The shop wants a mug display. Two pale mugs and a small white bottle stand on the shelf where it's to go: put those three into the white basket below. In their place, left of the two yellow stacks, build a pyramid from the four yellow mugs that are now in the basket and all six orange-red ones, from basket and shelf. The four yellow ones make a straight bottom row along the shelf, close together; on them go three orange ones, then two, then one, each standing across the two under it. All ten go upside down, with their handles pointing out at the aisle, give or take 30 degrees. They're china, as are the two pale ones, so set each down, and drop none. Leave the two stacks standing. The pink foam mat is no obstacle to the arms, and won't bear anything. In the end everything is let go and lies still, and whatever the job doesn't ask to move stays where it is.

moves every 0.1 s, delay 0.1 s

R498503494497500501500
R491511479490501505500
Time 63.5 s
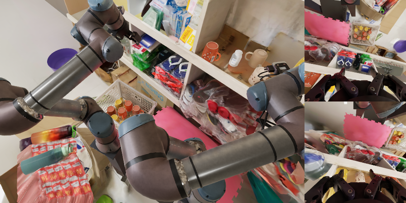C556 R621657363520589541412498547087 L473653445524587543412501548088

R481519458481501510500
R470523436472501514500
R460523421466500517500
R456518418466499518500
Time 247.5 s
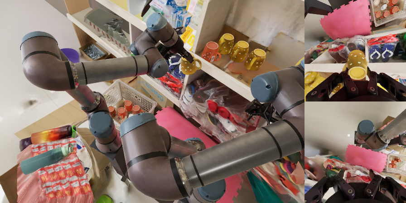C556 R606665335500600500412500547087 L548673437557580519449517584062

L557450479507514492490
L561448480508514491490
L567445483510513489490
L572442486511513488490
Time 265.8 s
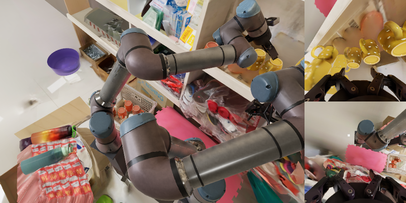C556 R606665335500600500412500547087 L644655429569572504484510598088

L464473512501470497500
L466474511504470497500
L468473509508472498500
L470473508510473499500
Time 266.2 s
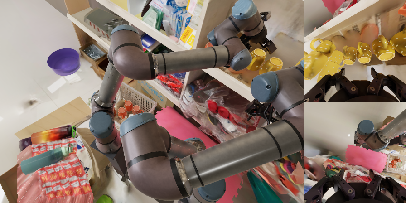C556 R606665335500600500412500547087 L636649431568571521461510591088

L478479505509480499500
L485486503506487500500
L492492502504492500500
L496496501502496500500
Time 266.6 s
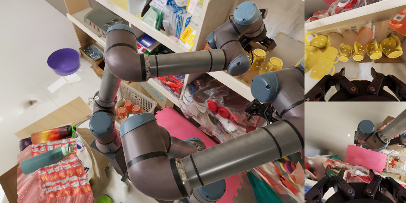C556 R606665335500600500412500547087 L630643433563568538445504583088

L498498501
hold
hold
hold
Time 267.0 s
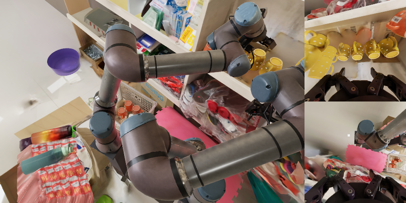C556 R606665335500600500412500547087 L629643433562568541443503582088

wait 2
L499502500
L495506502498496501500
L489512506497491502500
L481518510495485504500
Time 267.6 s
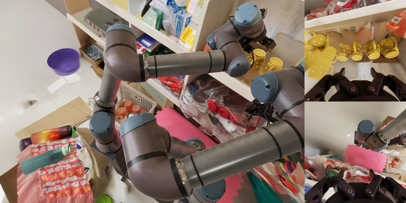C556 R606665335500600500412500547087 L629643433561568541442503581088

L473524514493479505500
L465529517493473506500
L456532520493468507500
L449533522494464507500
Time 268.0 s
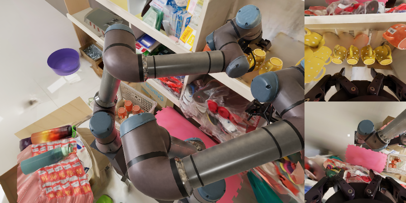C556 R606665335500600500412500547087 L623649436551572546429505571088

L443532524497461507500
L439529525499459506500
L436525525503459504500
L436520524506460503500
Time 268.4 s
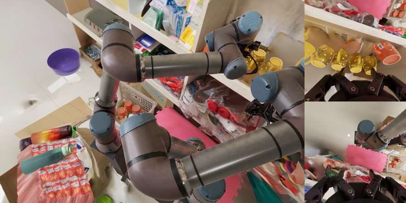C556 R606665335500600500412500547087 L612656441533577555413503549088

L437515523508462502500
L441509522510465501500
L445505520512469500500
L452501517512473499500
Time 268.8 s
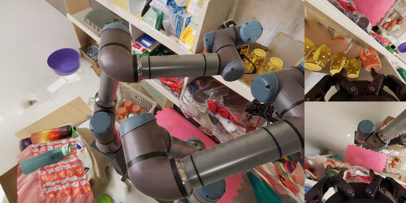C556 R606665335500600500412500547087 L594661447508574567401499514088

L459499514512478498500
L468497511510483498500
L477497508508488499500
L485498505505493499500
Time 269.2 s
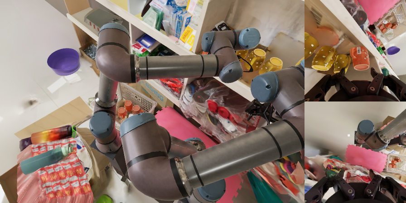C556 R606665335500600500412500547087 L585661450496568573400499495088

L492499503503496500500
L496499502
L498500501
hold
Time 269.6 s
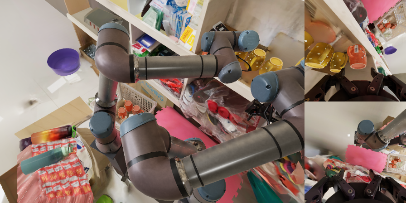C556 R606665335500600500412500547087 L581660451491565576401500489088

hold
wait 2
L500508506
L497522517
L496529522
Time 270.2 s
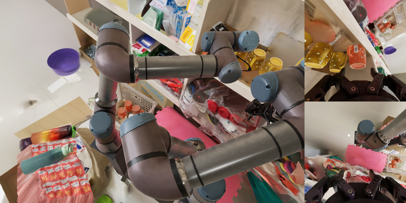C556 R606665335500600500412500547087 L581661452491564576401500489088

L496527520
L497520514
L498512509
L499507505
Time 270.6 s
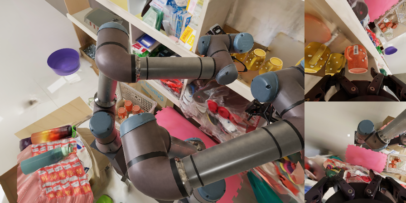C556 R606665335500600500412500547087 L580666456491564576401500489088

L500504502
L500502501
hold
hold
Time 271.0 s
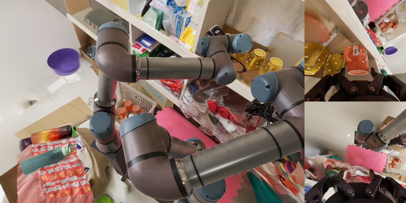C556 R606665335500600500412500547087 L580668457491564576401500489088

hold
hold
L500499499500500500460
L500499499500500500460
L501499499500500499460
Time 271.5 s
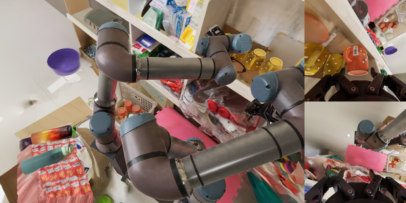C556 R606665335500600500412500547087 L580668457491564576401499489088

hold
L501499500500500499460
L500499500500500500460
L503491498499504500460
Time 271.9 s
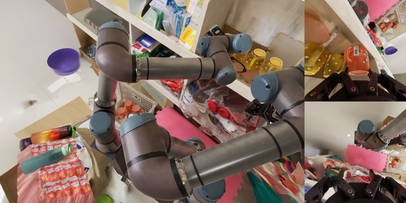C556 R606665335500600500412500547087 L580668457491564576401500489065

L506482495497509501460
L512475491496516501490
L516469488495521500490
L521468486495526499490
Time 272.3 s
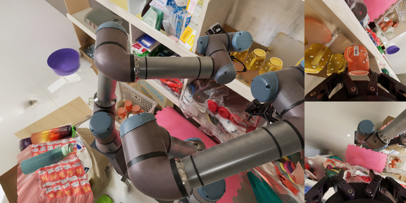C556 R606665335500600500412500547087 L581665456496566575400499495065

L524468485495529499490
L527468485496531498490
L529468485498532497490
L530467485500533495490
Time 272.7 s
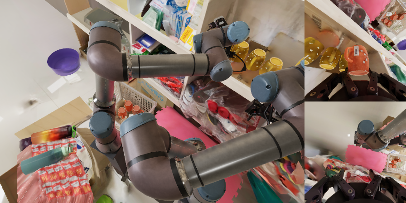C556 R606665335500600500412500547087 L587657452513569571402501518065

L531467485501533493490
L531466486503532492490
L532465487504532490490
L532464488506531489490
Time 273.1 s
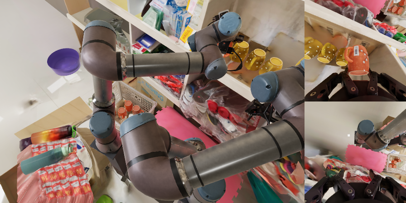C556 R606665335500600500412500547087 L595650449536568564410505544065

L532464489508530487490
L532464490509529485490
L532464491510528484490
L531465492510526482490
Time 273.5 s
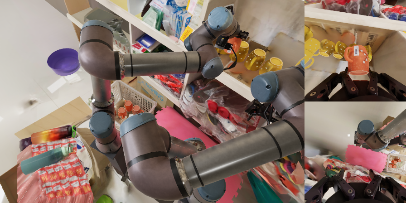C556 R606665335500600500412500547087 L602642446555561557423510563065

L530467494510524481490
L522478496508518486490
L514486498506512490490
L508493500503507495490
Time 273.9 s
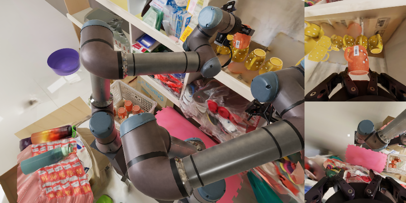C556 R606665335500600500412500547087 L610633444576546546442515580065

L504498500502503498490
hold
hold
hold
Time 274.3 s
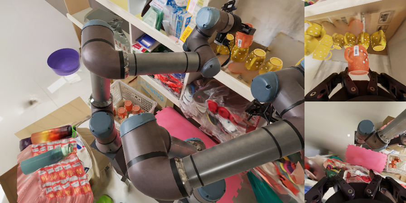C556 R606665335500600500412500547087 L612632444579542544446515583065

hold
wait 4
L506502501500503502490
L524508503502510509490
L545516505504521516490
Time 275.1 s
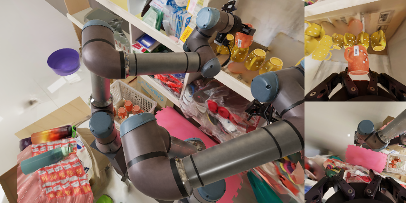C556 R606665335500600500412500547087 L612632444579543544446515583065

L561524508505532522490
L567530510505539524490
L561532510503540522490
L546526509502534517490
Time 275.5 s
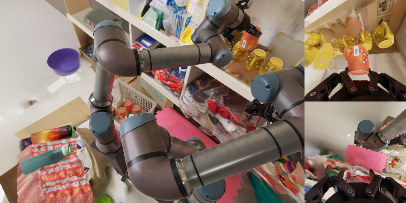C556 R606665335500600500412500547087 L625638446579555528465504593065

L529518506500523511490
L516510504500514506490
L508504502500507503490
L504501501500504501490
